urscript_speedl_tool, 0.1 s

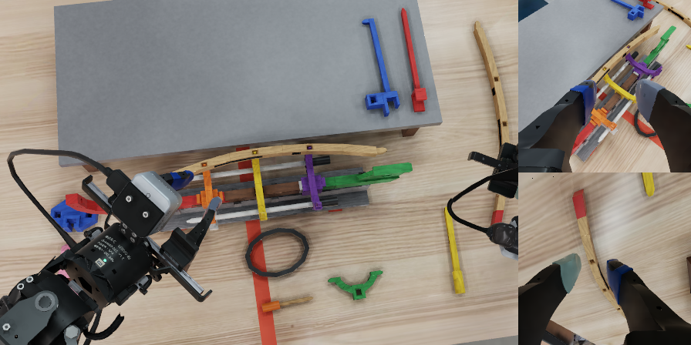R 325 759 186, 0 99 13, -94 -4 33, 25. L -60 614 147, 62 43 66, 73 0 -68, 33. Camera 824, 0 97 26, 100 0 0

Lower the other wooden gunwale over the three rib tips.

speedl(in_tool([-0.014, -0.016, 0.015, 0.04, -0.04, -0.12]), a=5) # right
rq_move(193) # right
speedl(in_tool([0.000, 0.000, 0.000, 0.00, 0.00, 0.00]), a=5) # left
rq_move(167) # left
